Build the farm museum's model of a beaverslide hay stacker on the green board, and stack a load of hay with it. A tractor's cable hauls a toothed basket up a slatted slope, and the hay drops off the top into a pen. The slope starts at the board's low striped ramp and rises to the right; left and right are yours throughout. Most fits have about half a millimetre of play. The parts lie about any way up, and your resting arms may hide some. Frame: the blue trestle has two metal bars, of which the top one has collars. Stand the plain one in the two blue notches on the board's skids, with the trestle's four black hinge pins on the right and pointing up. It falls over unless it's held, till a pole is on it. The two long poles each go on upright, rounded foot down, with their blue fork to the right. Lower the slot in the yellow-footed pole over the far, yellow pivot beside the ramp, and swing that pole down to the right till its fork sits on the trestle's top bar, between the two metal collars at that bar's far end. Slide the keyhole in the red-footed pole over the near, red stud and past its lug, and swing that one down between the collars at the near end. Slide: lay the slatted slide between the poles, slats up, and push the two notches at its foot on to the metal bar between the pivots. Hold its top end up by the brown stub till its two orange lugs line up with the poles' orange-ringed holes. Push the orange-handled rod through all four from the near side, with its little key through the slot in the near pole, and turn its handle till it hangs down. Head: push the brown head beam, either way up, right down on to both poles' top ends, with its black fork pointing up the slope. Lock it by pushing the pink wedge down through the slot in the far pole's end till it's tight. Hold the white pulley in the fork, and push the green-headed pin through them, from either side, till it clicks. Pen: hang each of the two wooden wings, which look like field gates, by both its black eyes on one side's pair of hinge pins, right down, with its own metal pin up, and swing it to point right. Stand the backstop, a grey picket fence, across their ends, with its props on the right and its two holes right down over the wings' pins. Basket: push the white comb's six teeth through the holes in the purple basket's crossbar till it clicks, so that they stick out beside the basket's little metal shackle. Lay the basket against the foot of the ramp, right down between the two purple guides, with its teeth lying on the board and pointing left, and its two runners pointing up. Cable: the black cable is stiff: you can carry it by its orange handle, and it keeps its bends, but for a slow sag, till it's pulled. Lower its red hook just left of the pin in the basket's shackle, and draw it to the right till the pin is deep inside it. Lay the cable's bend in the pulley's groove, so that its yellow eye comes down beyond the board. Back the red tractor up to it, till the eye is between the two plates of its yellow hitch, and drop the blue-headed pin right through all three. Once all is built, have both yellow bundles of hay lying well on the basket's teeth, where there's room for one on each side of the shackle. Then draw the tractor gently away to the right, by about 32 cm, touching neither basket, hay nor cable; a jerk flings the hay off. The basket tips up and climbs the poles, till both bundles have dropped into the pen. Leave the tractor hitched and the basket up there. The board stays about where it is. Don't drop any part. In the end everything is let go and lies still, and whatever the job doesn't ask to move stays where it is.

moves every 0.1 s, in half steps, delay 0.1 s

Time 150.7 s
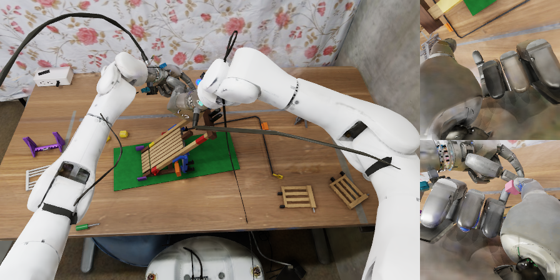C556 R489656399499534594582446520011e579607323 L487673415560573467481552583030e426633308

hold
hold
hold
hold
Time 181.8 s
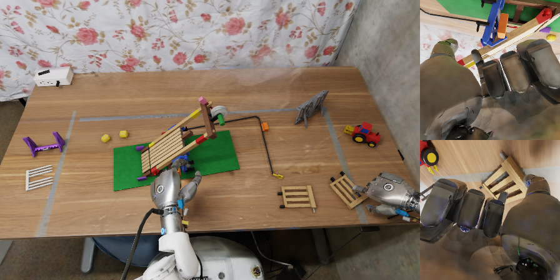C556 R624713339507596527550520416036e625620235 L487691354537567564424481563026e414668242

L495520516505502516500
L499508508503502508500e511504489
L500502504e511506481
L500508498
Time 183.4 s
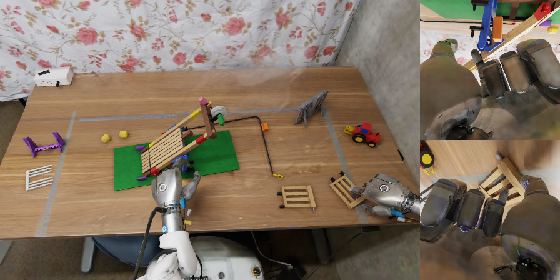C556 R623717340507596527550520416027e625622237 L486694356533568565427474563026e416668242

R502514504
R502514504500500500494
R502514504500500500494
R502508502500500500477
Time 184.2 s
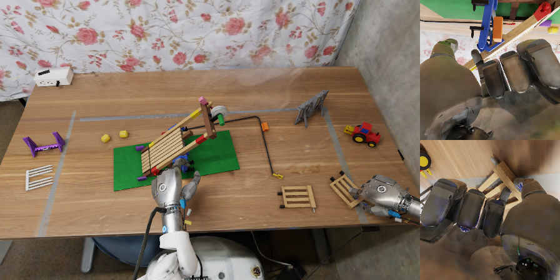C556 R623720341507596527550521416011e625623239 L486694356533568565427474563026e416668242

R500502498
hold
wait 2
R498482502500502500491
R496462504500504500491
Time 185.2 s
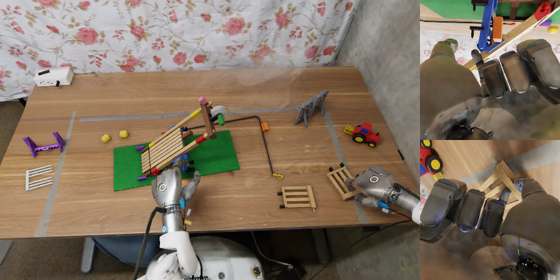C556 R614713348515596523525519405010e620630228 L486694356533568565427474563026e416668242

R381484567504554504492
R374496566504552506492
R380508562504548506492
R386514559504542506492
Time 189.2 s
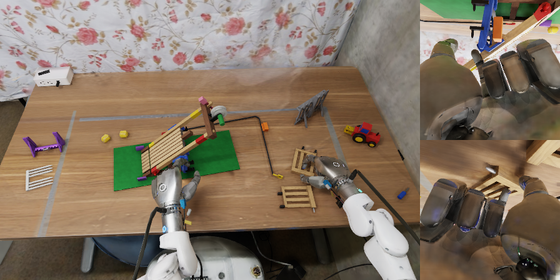C556 R582720368467589532467521408022e600657229 L486694356533568565427474563026e416668242

R498506500500500500477
R498504498498500500491
R498504498498500500491
R498504498498500500491
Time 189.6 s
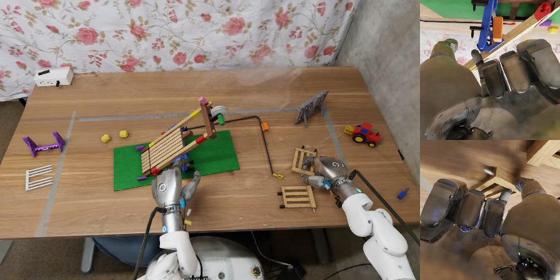C556 R582720368468589532467521408011e600657229 L486694356533568565427474563026e416668242

R498504498
R498504498
R498504498
R498504498
R498504498
R498504498
R498504498
R498504498
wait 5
R498482498
R498462498
R500438502
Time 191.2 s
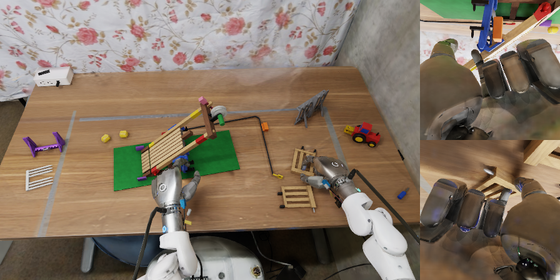C556 R581718367467590530467519407011e600656229 L486694356533568565427474563026e416668242

R503422508506500498491
R481442519517486485491
R460468527524472475491
R440488532526464472491
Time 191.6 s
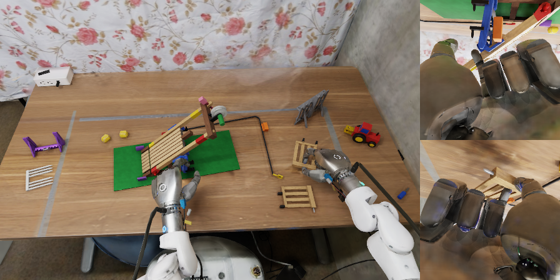C556 R577709369472590535478529407011e602655229 L486694356533568565427474563026e416668242

R439492538528462468491
R435492540530460468491
R433490540530460468491
R433490540530460468491
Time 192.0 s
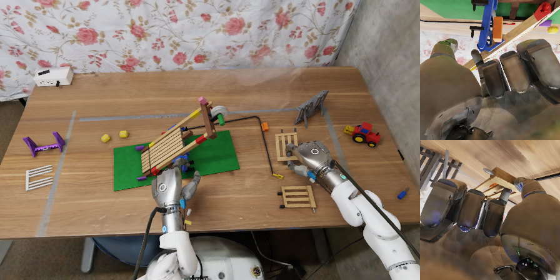C556 R565708376483587546512549414010e606653239 L486694356533568565427474563026e416668242

R433490540530460468491
R435490540530460468491
R433490540530460468491
R433488540530460468491
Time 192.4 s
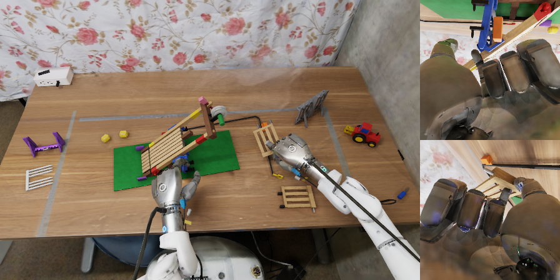C556 R552708383488579560548557433010e607652252 L486694356533568565427474563026e416668242

R433488540528460470491
R435488542528462470491
R435486542530462468491
R433486542530460468491
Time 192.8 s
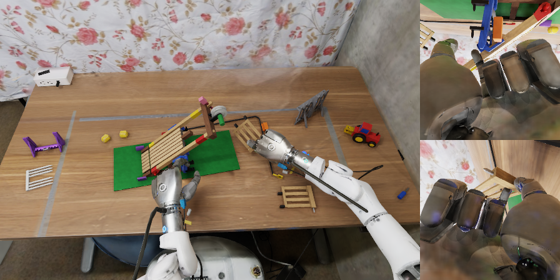C556 R539708390488569571576553462010e605651266 L486694356533568565427474563026e416668242

R433486542530460468491
R433484542530460470491
R429484540528460470491
R431484542528462470491
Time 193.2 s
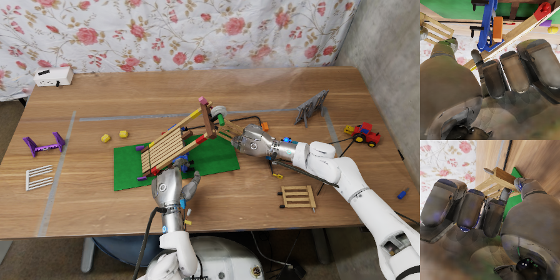C556 R526708396482557580593536495010e600648280 L486694356533568565427474563026e416668242

R431484542530460470491
R435486538528464472491e467468576
R442486534524468473492e469464570
R454490527520472477492
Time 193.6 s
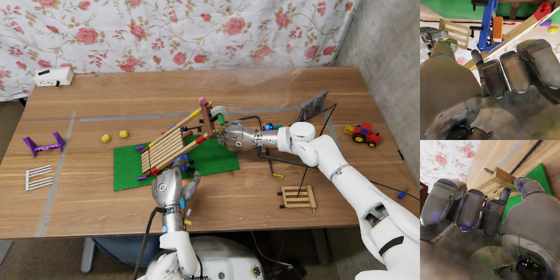C556 R514707403472546584596514524010e593645293 L486694356533568565427474563026e416668242

R461490522515476483492
R473492516511484489492
R483492513508490493492
R493494508504496496492e499484516
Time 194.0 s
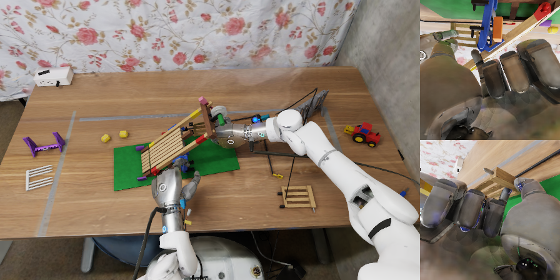C556 R508707406466542584593502536010e589641301 L486694356533568565427474563026e416668242

R498496502e503486510
R506496502
R504496500
R502494502
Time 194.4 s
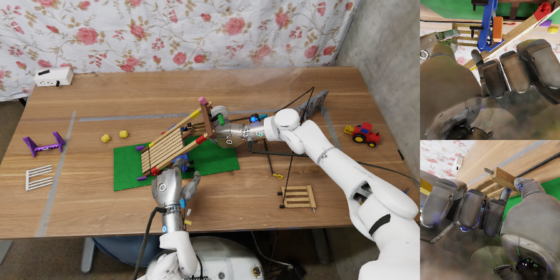C556 R507707406466542584593501537010e589640302 L486694356533568565427474563026e416668242

R504494502
R504494502
R502496502
hold
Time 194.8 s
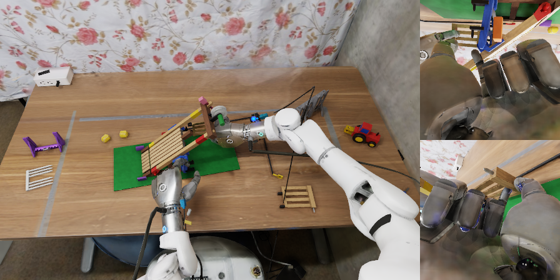C556 R508706407466542584593501537010e589640302 L486694356533568565427474563026e416668242

hold
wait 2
R494500496
R491498491500504498492
R489498489502506498492
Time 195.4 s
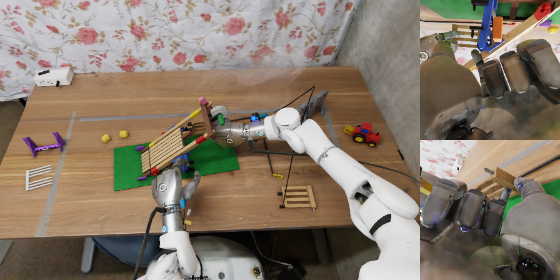C556 R507706406467542585593501536010e590640301 L486694356533568565427474563026e416668242

R491500487502506498492
R489502485
R489502487500504498492
R494502494e510494499
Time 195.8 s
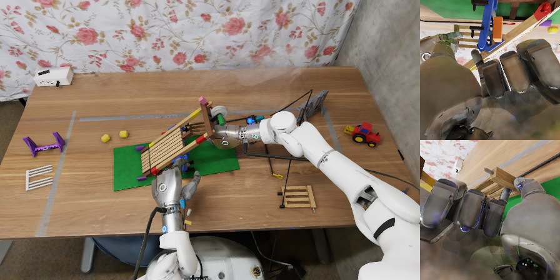C556 R505705405471541586595500532010e592640300 L486694356533568565427474563026e416668242

R498502496e508492503
R504502498
hold
hold
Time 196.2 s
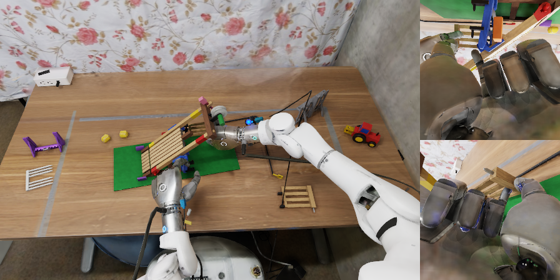C556 R505706404471541586595500532010e592640300 L486694356533568565427474563026e416668242

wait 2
R500502500
R500502502
R500504502
R500504502502498500492
R498506500
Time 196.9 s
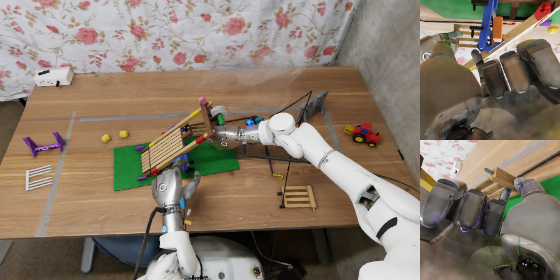C556 R505706404471541587595499532010e592640300 L486694356533568565427474563026e416668242

R498510498
R496512498
R496512496
R496512496
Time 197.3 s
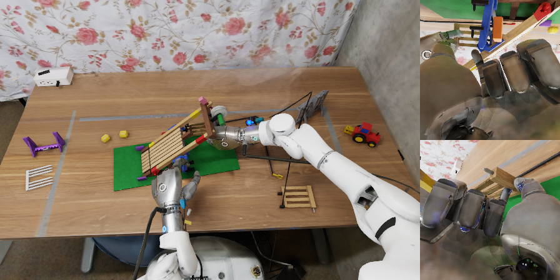C556 R505707405471540587595499532010e592640300 L486694356533568565427474563026e416668242

R498514496
R498516496
R500516496
R500514496
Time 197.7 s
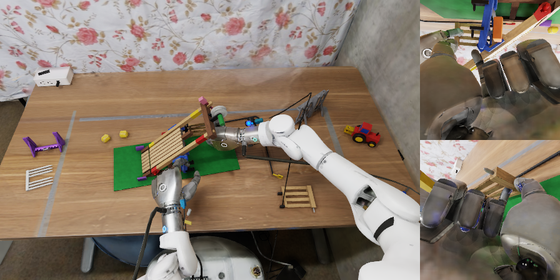C556 R505708405470540587595499533010e591640300 L486694356533568565427474563026e416668242

R500512496
R500512494
R502510494
R502508496
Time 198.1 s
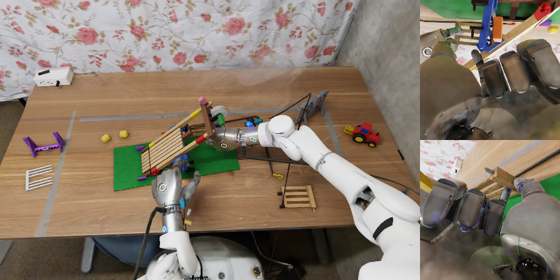C556 R504709404470540587594499533010e591641300 L486694356533568565427474563026e416668242

hold
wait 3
R500506500
R500512500498502498492
R500514498498502496492
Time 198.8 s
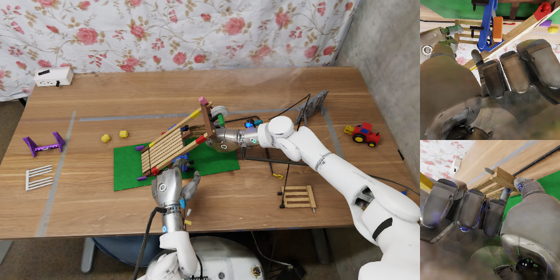C556 R505710404471541586595499533010e590641300 L486694356533568565427474563026e416668242

R500514500
R500506502
hold
hold
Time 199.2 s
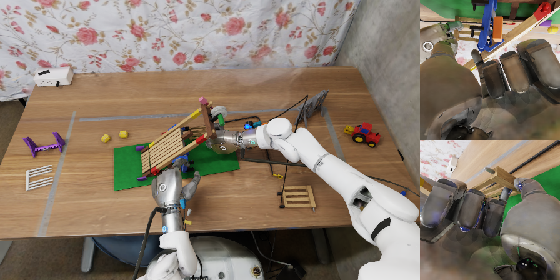C556 R505712404472542586595498532010e590641300 L486694356533568565427474563026e416668242

hold
R500496500500500494492
R500494500501500490492
R500492500501500492492
R500490500500500494492
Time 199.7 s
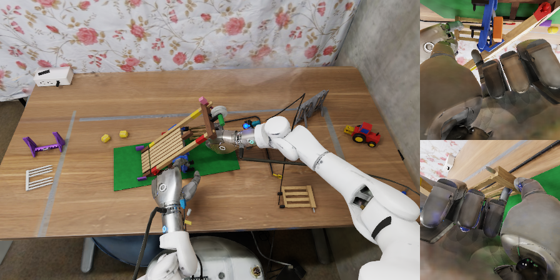C556 R505712404474543586595494532010e590640301 L486694356533568565427474563026e416668242

R500496502
R500500502500500502492
hold
hold
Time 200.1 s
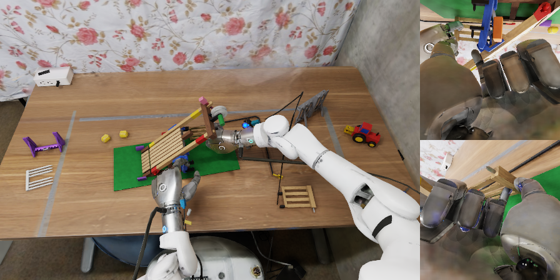C556 R505712404474543586594493532010e590640301 L486694356533568565427474563026e416668242

hold
hold
R500498500500500502514
R500500500
R502498500500500500509
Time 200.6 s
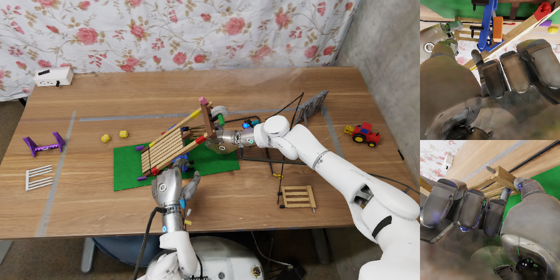C556 R505712404474544586595493532018e590640301 L486694356533568565427474563026e416668242

R498494496
R498492494
R501494492
R505490478
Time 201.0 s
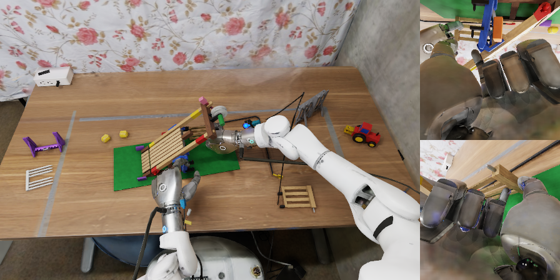C556 R505711403474544586595493532019e592640299 L486694356533568565427474563026e416668242

R508484468
R523472453500500502500
R534462442500502504500
R565458430498506504505
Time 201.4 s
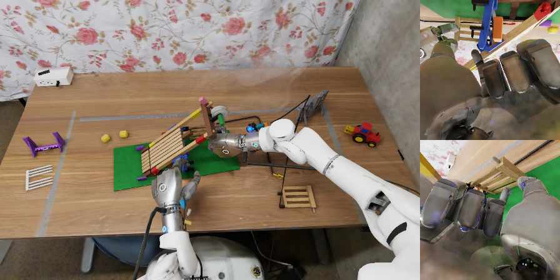C556 R510706395475544586595495531019e601637293 L486694356533568565427474563026e416668242

R585456421497508508505
R604464416497508508505
R608474415495508508500
R610488413493510508505
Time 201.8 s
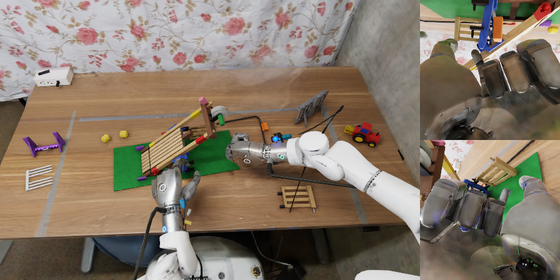C556 R528698380477544587597502525024e617626278 L486694356533568565427474563026e416668242

R610496411496510506500
R610510409494510506500
R610518407493510508500
R610528405493510510500
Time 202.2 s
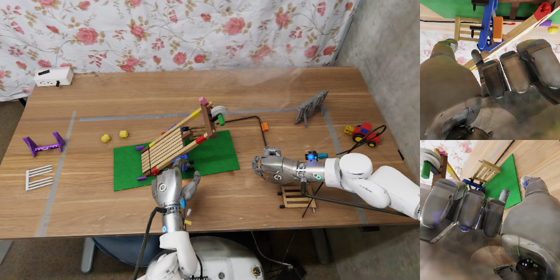C556 R547698366481546587598507518027e625614264 L486694356533568565427474563026e416668242

R631530396493512512500e511488384
R652542382491514511500e509512360
R671554369491518513500e504528344
R683564371491520511500e500532352
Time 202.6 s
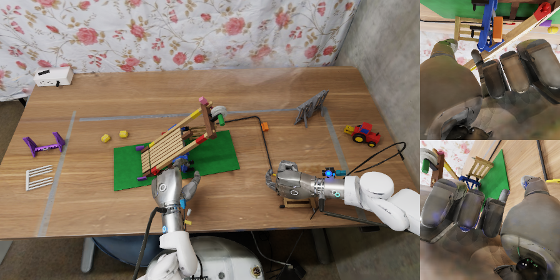C556 R558702354479546586598515515027e626615250 L486694356533568565427474563026e416668242

R680570381492522507500e496526377
R623564420492516503500
R559538460498506504500
R536528476
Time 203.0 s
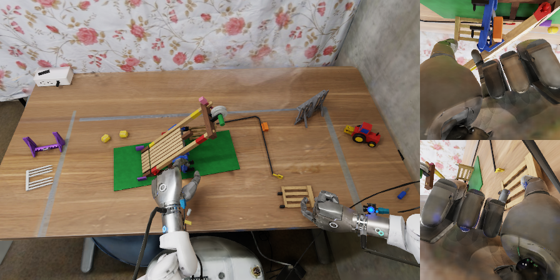C556 R584713337486549586598519505027e625620234 L486694356533568565427474563026e416668242

R523522481498504502500
R510510493
R502502498
R500498500
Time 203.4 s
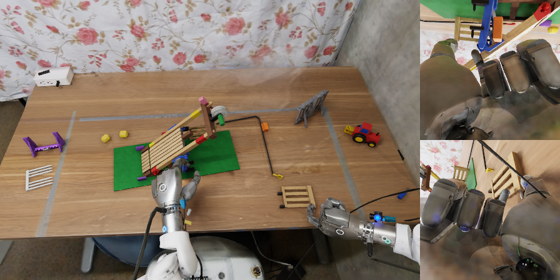C556 R587716334487550585598520503027e624622233 L486694356533568565427474563026e416668242

hold
R495504510
R493510518
R493512520
R493510516502502500500
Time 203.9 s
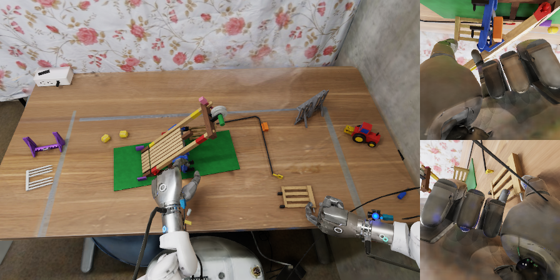C556 R586717337487550586598520503027e624624235 L486694356533568565427474563026e416668242

R495508512
R495508510e499504516
R497508512e501504520
R497508512500498500492
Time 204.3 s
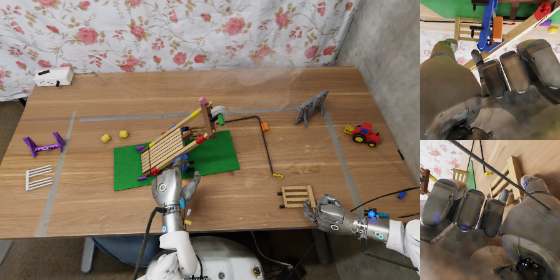C556 R585719339487549586598520503027e624626237 L486694356533568565427474563026e416668242

R497506512500498500492
R497502508500500500476
R498502502500500500480
R498502500500500500495
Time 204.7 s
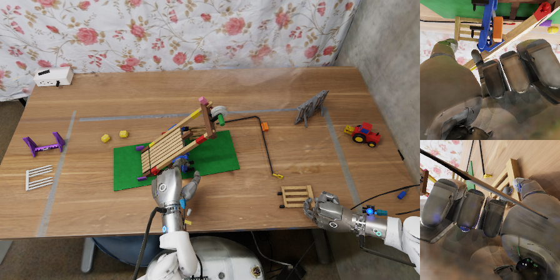C556 R585719341487549586598520503007e623626238 L486694356533568565427474563026e416668242

R498502498500500500495
R500504498500500500495
R500504498
hold
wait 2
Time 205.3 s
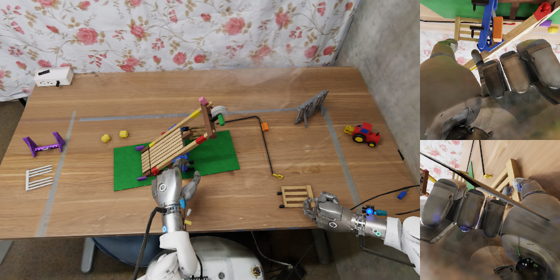C556 R585719341487549586598520503007e623627238 L486694356533568565427474563026e416668242

R500502498500500500514
R500502498500500500512
R500502498500500500508
hold
hold
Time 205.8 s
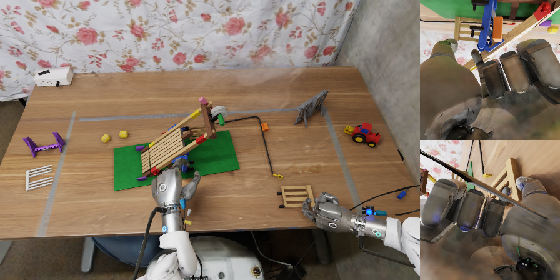C556 R585720340487549586598521503015e623627238 L486694356533568565427474563026e416668242

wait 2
R500502500
R500504500
R500506500
R500504500500500500484
R502502500498500500484
R500502500498500500490
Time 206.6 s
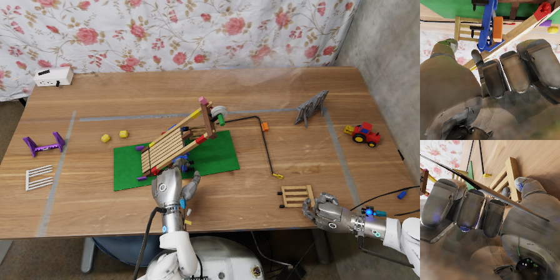C556 R585720341487549586598521503011e623628238 L486694356533568565427474563026e416668242

R500502500500500500491
R500502500500500500491
Re502494506
hold
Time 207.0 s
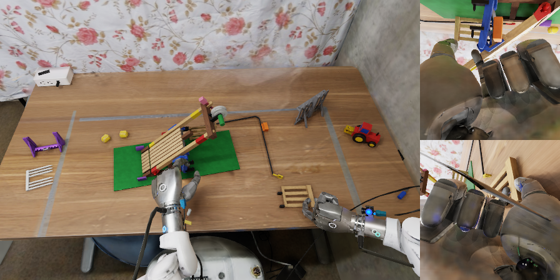C556 R585720341487549586598521503011e623628239 L486694356533568565427474563026e416668242

hold
hold
hold
R502480498
R502458498
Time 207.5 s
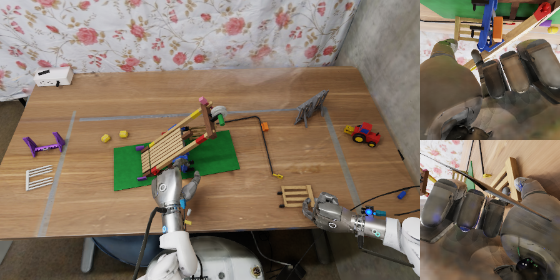C556 R585720340487550586598521502011e624624239 L486694356533568565427474563026e416668242

R492434503498500500491
R486424507496500502491
R449444509477504509491
R421468515461512514491e505470510
